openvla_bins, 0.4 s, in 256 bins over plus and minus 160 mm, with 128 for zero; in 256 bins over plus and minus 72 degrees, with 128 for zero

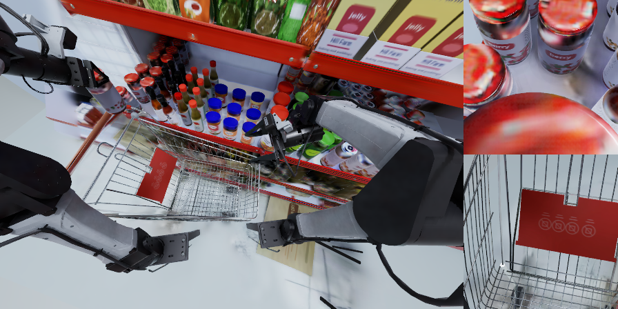R 62 -24 420, -95 23 22, -11 -89 44, 93. L -443 -247 427, 0 -34 94, 100 8 3, 71. Camera 555, 6 -45 -89

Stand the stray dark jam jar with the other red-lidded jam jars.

128 128 128 128 128 128 243 133 101 139 139 129 130 79
